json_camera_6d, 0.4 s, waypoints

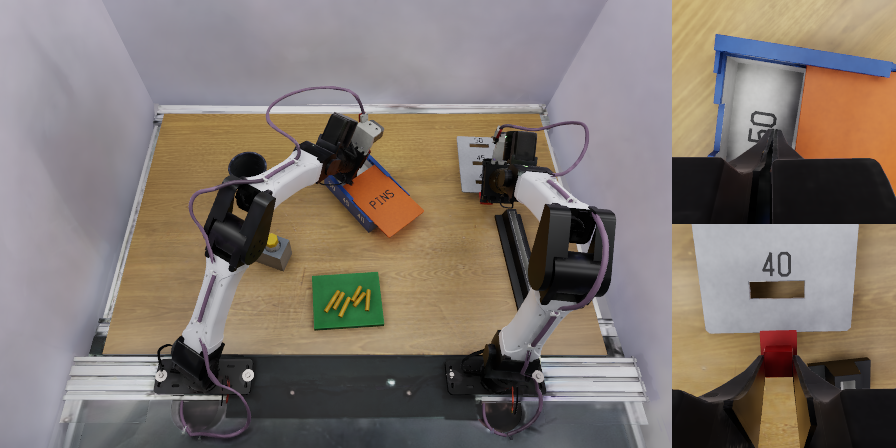R 375 -70 1089, 4 -10 99, 100 5 -4, 22. L 47 -131 1138, 47 -9 88, 73 60 -33, 0. Camera 979, -1 -49 -87
{"right": {"position": [0.375, -0.070, 1.089], "rotation": [0.046, -0.994, -0.097, 0.998, 0.050, -0.039], "gripper": 0.022}, "left": {"position": [0.047, -0.131, 1.138], "rotation": [0.496, -0.794, -0.352, 0.729, 0.601, -0.327], "gripper": 0.000}}

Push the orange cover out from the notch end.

{"right": {"position": [0.376, -0.070, 1.089], "rotation": [0.052, -0.994, -0.097, 0.997, 0.056, -0.044], "gripper": 0.000}, "left": {"position": [0.051, -0.134, 1.126], "rotation": [0.473, -0.803, -0.363, 0.735, 0.587, -0.339], "gripper": 0.000}}
